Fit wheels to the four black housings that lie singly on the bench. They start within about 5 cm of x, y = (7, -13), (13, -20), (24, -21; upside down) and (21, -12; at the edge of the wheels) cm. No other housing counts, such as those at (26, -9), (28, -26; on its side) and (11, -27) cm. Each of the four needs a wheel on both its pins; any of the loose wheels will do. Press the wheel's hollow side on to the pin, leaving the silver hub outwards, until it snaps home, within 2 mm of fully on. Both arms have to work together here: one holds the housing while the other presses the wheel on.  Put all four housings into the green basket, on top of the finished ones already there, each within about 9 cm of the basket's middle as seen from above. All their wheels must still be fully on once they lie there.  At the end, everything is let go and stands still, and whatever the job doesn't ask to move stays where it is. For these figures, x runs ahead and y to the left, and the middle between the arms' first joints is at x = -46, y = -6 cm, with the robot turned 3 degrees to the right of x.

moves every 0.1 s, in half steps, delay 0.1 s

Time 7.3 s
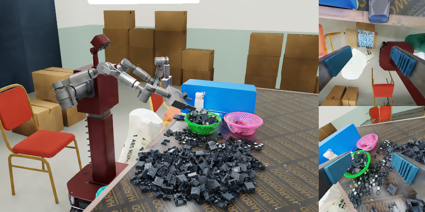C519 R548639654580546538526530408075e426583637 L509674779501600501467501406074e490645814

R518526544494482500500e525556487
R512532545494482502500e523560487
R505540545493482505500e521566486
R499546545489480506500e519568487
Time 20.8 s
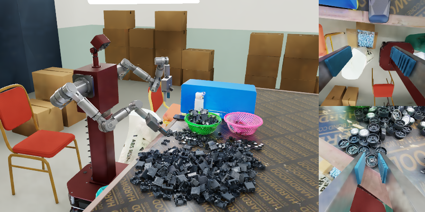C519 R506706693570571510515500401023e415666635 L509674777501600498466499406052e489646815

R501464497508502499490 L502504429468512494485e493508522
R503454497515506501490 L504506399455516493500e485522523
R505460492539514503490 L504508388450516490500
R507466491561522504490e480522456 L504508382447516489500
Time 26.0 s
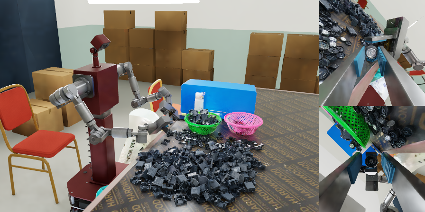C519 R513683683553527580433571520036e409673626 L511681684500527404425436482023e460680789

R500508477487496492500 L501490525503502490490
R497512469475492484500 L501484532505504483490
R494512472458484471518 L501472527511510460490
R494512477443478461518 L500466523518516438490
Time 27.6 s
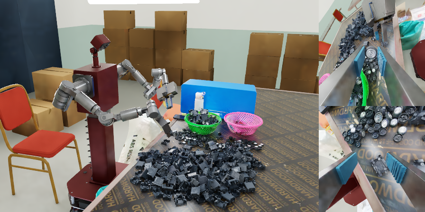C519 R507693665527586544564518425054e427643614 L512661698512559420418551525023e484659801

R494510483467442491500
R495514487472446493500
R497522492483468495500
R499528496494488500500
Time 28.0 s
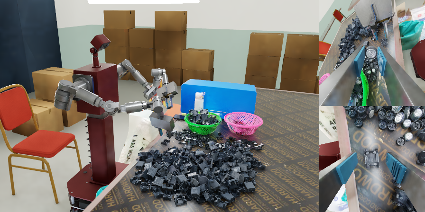C519 R506695663518592534588500452054e431633619 L512661698512559420418551525023e484659801

R499524498496494501500
R500516500
R501508502
hold
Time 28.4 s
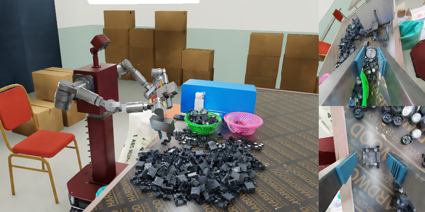C519 R506700662516593533589500455054e431633621 L512661698512559420418551525023e484659801

hold
hold
R501500502
R501502504
R500508506501500497500
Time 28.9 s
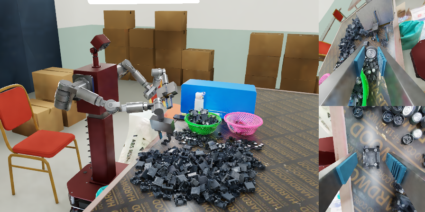C519 R506700662516593533589500455054e431633622 L512661698512559420418551525023e484659801

R500516506e497516497
R499528503
R501532502
R500526500
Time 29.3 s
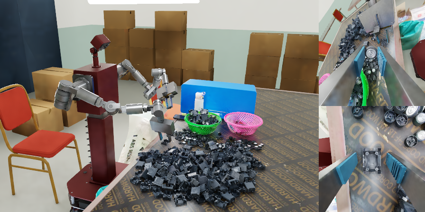C519 R506705663518593533589499455054e431635622 L512661698512559420418551525023e484659801

R500516500
R500508500500500500460
R500502500500500500460
R500500500500500500461
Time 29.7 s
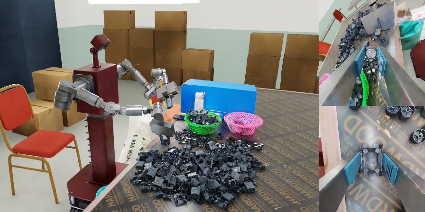C519 R506707663518593533589499455040e431636622 L512661698512559420418551525023e484659801

R500500500500500500461
R500500500500500500461
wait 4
R500488500
R500478500
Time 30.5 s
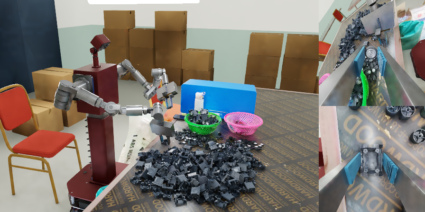C519 R506707663517593533589499455040e431636622 L512661698512559420418551525023e484659801

R503464501503516503490
R505450502505534507490
R508454504510566511490
R509462507516592515490
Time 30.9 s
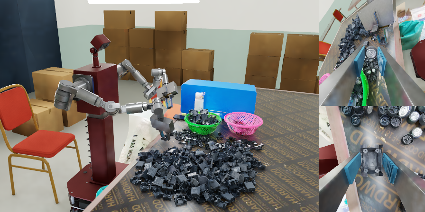C519 R508696665523592532571507430040e431636621 L512661698512559420418551525023e484659801

R508470505521598518490
R511470507526602518490
R512468509530604517490
R512468509531604514490
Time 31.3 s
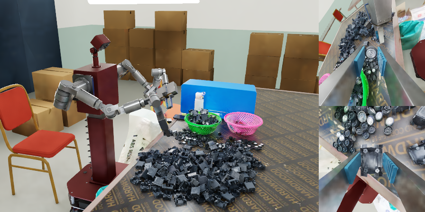C519 R510690667533590528499530405040e429640619 L512661698512559420418551525023e484659801

R510470509535604515490
R510468509538602512490
R512468509542600510490 L503508486
R512470509544600510490 L504514469
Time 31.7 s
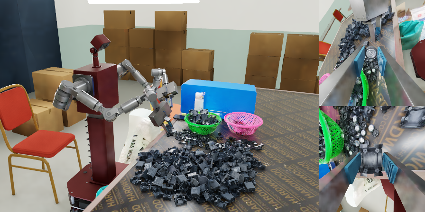C519 R512684667544587523436548440040e428644621 L513661698512559420418551525023e484659800

R510470509546594509490 L504524446497502499490
R510470509547588506490 L504534428496504499490
R506480506533564503490 L504532435
R504488505520538501490 L503528450
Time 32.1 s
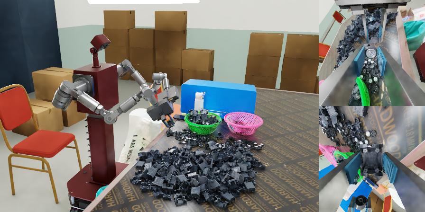C519 R514678668553583518415552512040e427648627 L514667686511558419418551526023e483660793

R501494504511518502490 L502518470
L500510481
Re503492486 L501506491
Re503492486
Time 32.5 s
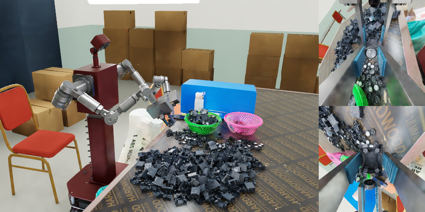C519 R514677670554582517417549526040e427649630 L515670680510558419418551526023e482661789

hold
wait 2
L497500499
L495502498
L493506492501502502490
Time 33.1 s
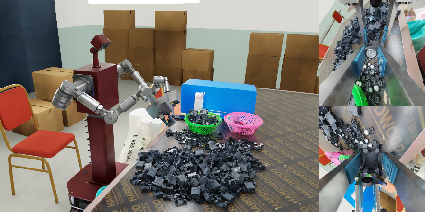C519 R513677671554582518417549526040e427649629 L514671680511558419418551526023e481661788

L491510488501504504490
L496512484
L500512481
L500510487
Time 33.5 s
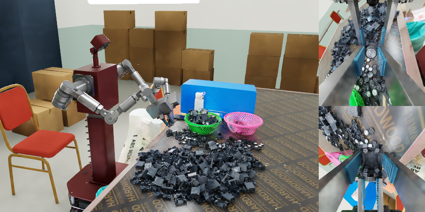C519 R513677670554583517417549526040e427649629 L513673676508558419418550528023e481661786

L499506492
L501502497
L498498501
hold
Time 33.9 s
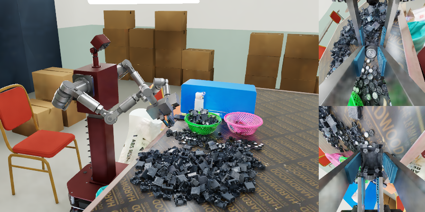C519 R513678669554583517417549526040e427649628 L513674675508558419418550528023e481661785

hold
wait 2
L500500500500500500514
L500500500498500501512
L500500500500500500508
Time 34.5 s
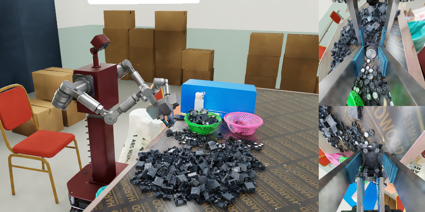C519 R513678669554583517417549526040e427649628 L513674675508558419418550528035e481661785

hold
hold
hold
hold
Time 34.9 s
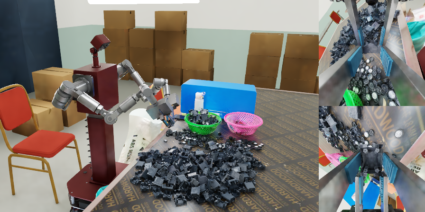C519 R513678669554583517417549526040e427649628 L513674675508558419418550528034e481661786

hold
hold
L499494509
L500488519
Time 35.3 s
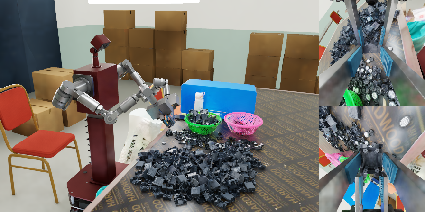C519 R513678669554583517417549526040e427649628 L513673676508558419418550528034e481660786

L504496535511494507500
L505504549522488513500
R500500500492484496490e500494477 L513530553542476521500
R500500500487468492490e499494467 L520556555558466526500
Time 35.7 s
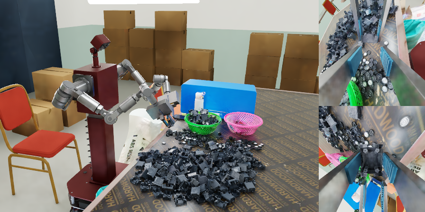C519 R513677671554582519416551520040e427649626 L514676686509573432410535526034e484654784

R500500500476442481490 L523562553564462526500
R500500500465420472490 L523568553564460526500
R499502498461412467490 L519564548561460521500
R501500497459410464490 L517560543556462514500
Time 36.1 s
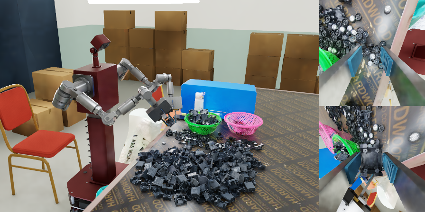C519 R514677671556577530433563461040e425648617 L518691698506597476401508507034e486639769

R501500497457410458490 L511554530539476509500
R500498500458412454490 L505546513520486503500
R500500500458414449490 L501534504509494501500
R498500501460416447490 L500520500
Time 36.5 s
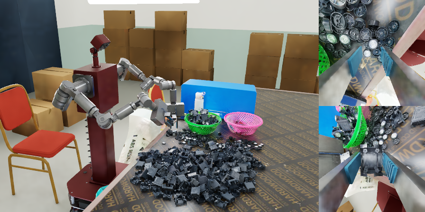C519 R514675671557569545503553415040e421649606 L520701702503600497400503494034e481628757

R499500498460420442490 L499508498
R500500500459422440490
R500502500460424436490
R500500500464430436490
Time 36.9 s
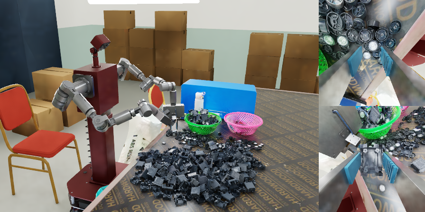C519 R514675672555559559569508428040e418650601 L520701702504600496400503495034e480628756

R500500500478458461490
R500498500479460459490
R498498501469444437490
R498502501478458451490
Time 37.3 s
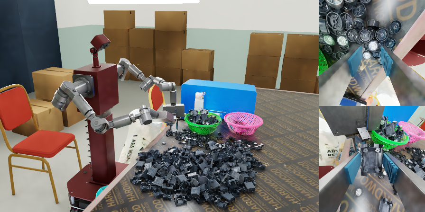C519 R514675672552553567585469457040e416652600 L520701702504600496400503495034e480628756

R500502500487474471490
R500500500493488486490
hold
hold
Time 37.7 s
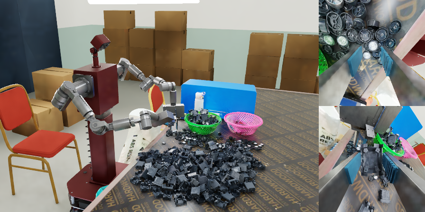C519 R514675671551549571583449475040e415654600 L520701702504600496400503495034e480628756

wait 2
L500502500
L498506501
L496512501
L496516499
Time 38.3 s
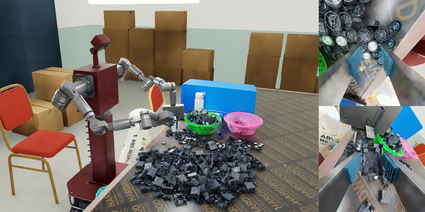C519 R514675671551549571583449475040e415654600 L519703702504600496400503495034e480629756

L497516499
L500514500
L501508497
L500504494
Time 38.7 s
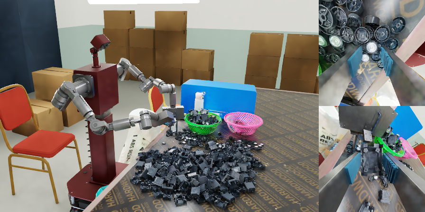C519 R514675671551549571583449475040e415654600 L519706702503600497400503495034e480630756

L500500494
L500500494
L501500496
hold
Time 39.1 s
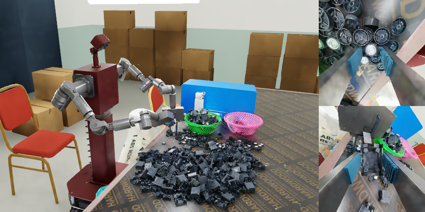C519 R514675671551549571583449475040e415654600 L519706701503600497400503495034e479629754

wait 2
L500498500
L500496500
L500496500500500500466
L500498500500500500466
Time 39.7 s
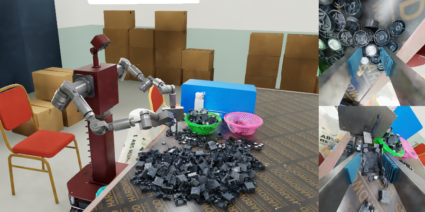C519 R514675671551549571583449475040e415654600 L519706701504600497400503495023e479629754

L500500500500500500478
L500500500500500500478
L500500500500500500478
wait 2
L500492500
L500484500
L499468498496502499490
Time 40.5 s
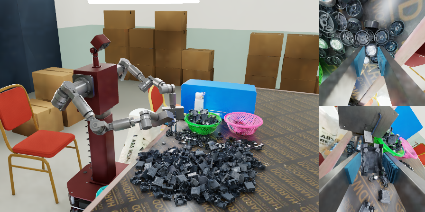C519 R514675671551549571583449475040e415654600 L519705701504600497400504495023e480629755

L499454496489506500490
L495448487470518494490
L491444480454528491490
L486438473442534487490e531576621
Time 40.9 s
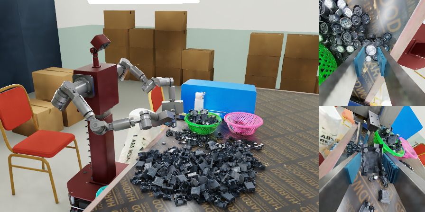C519 R514675671551549571583449475040e415654600 L519692697507597475401509507023e485638769

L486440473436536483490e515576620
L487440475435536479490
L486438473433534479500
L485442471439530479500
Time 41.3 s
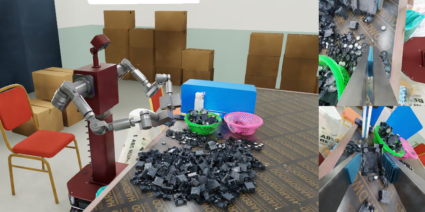C519 R514675671551549571583449475040e415654600 L516678690506571430409532525000e486653789

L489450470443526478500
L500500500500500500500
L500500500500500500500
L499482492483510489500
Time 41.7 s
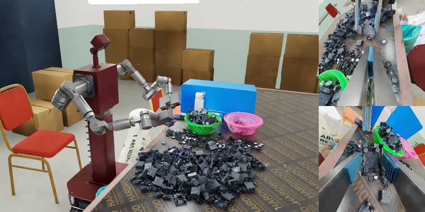C519 R514675671551549571583449475040e415654600 L514673686503556417415545527000e483661797

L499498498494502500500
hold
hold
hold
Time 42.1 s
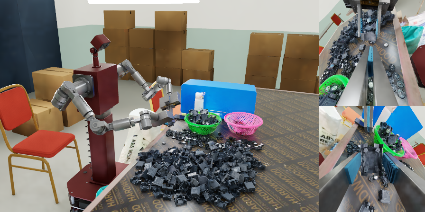C519 R514675671551549571583449475040e415654600 L514673686503554416415546527000e482662797

hold
R501498496507510512490
R500498489513520525490
R501498478523540545490
R499496468531558563490
R500494464535566568490
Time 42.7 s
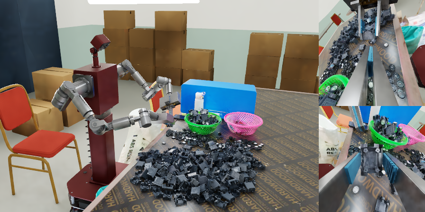C519 R514675668553553566584480449040e415653599 L514673686503554416415546527000e482662797

R500494464538570569490
R501494461540574564490
R501494461539578562490
R499496462540580558490
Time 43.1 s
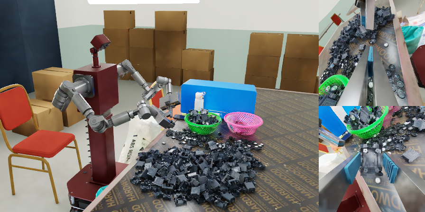C519 R514675659555566551529543414040e417648597 L514673686503554416415546527000e482662797

R500494464540582553490
R500494464542586551490 L496512489506492506536
R500492466540586547490 L489522476511486513536
R498494465541588543490 L476542451521474524519
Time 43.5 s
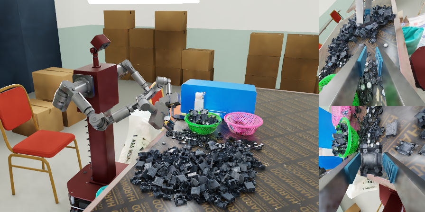C519 R514674650556574536454564439040e419645598 L513675684504557418411540524036e481661791

R498492465542590540490 L469560431530462536500
R500494466540588534490 L465566421533456537500
R499494468538586529490 L464566417534452537500
R500496477526562520490 L468560429528458526500
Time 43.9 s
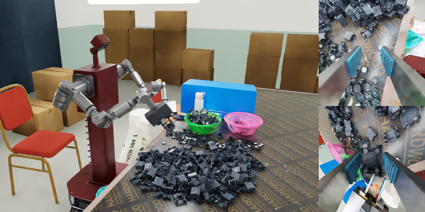C519 R513673642555581521417555507040e422644601 L506690668509578438400508496036e478657772

R499498485515538512490 L475558443522466520500e481450424
R500498494506518506490 L485548463510482511500e495464462
Re502506510 L493536479503496501500
Re500508506 L498526490
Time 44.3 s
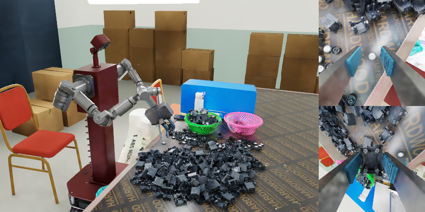C519 R513671641555582517417550525040e423643604 L503700660511584447402501481036e474650759

L498518494
L499508496
Le507494502
Le507492502
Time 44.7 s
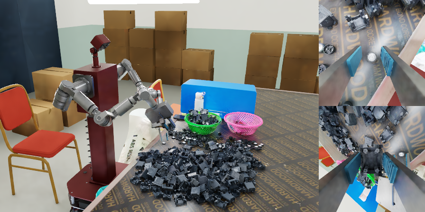C519 R513671641555582517417550525040e424643605 L502703659511584447402501481036e473651758

hold
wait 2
L500502500
L500504500
L499508503
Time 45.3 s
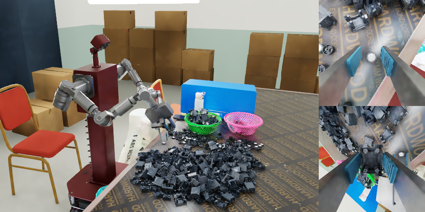C519 R513671641554582517417550525040e424643605 L502703658511584447402501481036e474651758

L499514503
L499518503
L500520500
L500516500
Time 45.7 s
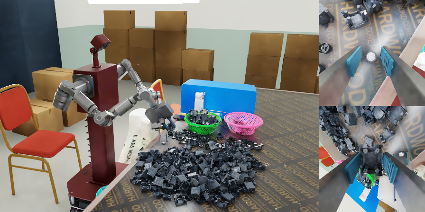C519 R513671641554582517417550525040e424643605 L502706659511584447402501481036e474652759

L500510500
L500504500500500500464
L500502500500500500464
L500500500500500500478
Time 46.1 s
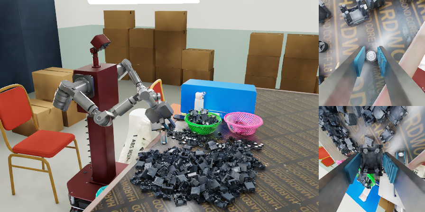C519 R513671641554582517417550525040e424643605 L503707659511584447402501480023e473652759

L500500500500500500478
L500500500500500500478
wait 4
L500490500
L500480500
L501466508
L504454518
